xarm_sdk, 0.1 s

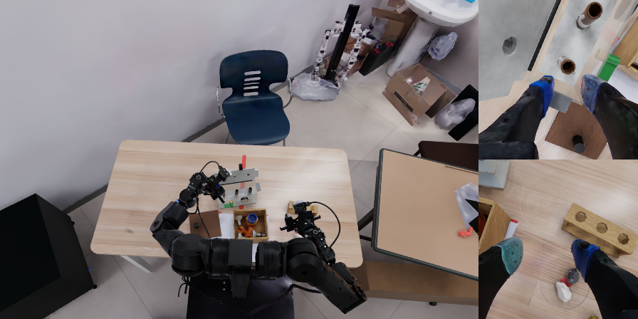R 252 -195 161, 69 24 -68, 34 -94 1, 44. L 350 113 141, 25 -33 -91, -79 -62 1, 24. Camera -176 15 1324, 50 2 -86, 4 -100 1
right.set_servo_cartesian([251.5, -195.1, 160.5, 179.2, -46.8, 20.7])
right.set_gripper_position(399)
left.set_servo_cartesian([349.9, 112.8, 141.1, 179.6, -24.8, -51.8])
left.set_gripper_position(223)

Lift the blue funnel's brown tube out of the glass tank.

right.set_servo_cartesian([255.2, -189.7, 164.9, 179.7, -45.9, 22.3])
right.set_gripper_position(408)
left.set_servo_cartesian([349.8, 112.7, 140.9, 179.6, -24.8, -51.8])
left.set_gripper_position(232)
